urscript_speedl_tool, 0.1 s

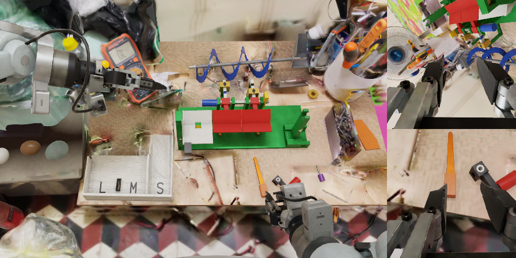R 191 795 220, -11 74 66, 99 0 17, 35. L -81 613 402, 87 49 12, -47 72 50, 35. Camera 844, -1 90 44, 100 1 0

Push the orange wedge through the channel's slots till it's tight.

speedl(in_tool([-0.015, -0.018, -0.012, 0.00, 0.00, 0.00]), a=5) # right
rq_move(155) # right
speedl(in_tool([0.000, 0.000, 0.000, 0.00, 0.00, 0.00]), a=5) # left
rq_move(156) # left
